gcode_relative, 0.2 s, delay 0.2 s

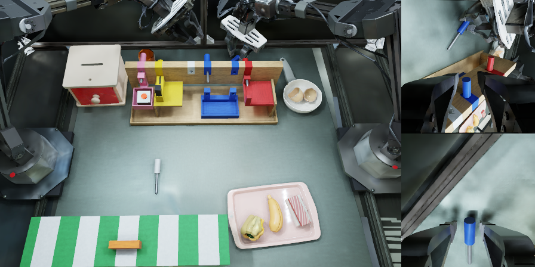R 367 -110 16, -2 4 -100, -73 -69 -2, 31. L 326 23 144, -12 -73 -67, -1 -68 73, 24. Camera -289 26 770, 44 -1 -90, -2 -100 1

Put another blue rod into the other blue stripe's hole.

T1 G91 G1 X0.3 Y0.2 Z0.1 A0.0 B0.0 C0.0 S31.7
T2 G91 G1 X0.0 Y0.0 Z0.0 A0.0 B0.0 C0.0 S22.8
